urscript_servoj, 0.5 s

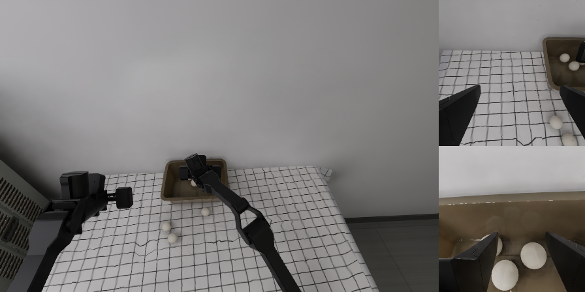R joints 34 147 128 -22 20 26, 586 23 93, 78 11 -62, 5 -99 -12, 51. L joints -1 70 73 -44 -2 -1, 352 298 287, 75 1 -66, 1 -100 0, 86. Camera -43 -55 882, 70 -2 -71, -5 -100 -2
servoj([0.5929, 2.5665, 2.2359, -0.3867, 0.3462, 0.4454]) # right
rq_move(102) # right
servoj([-0.0163, 1.2193, 1.2679, -0.7665, -0.0279, -0.0179]) # left
rq_move(0) # left

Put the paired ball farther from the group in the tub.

servoj([0.5110, 2.0569, 1.7605, -0.4207, 0.3077, 0.3800]) # right
rq_move(98) # right
servoj([-0.3661, 1.4327, 1.1895, -0.8088, -0.2890, -0.4456]) # left
rq_move(35) # left
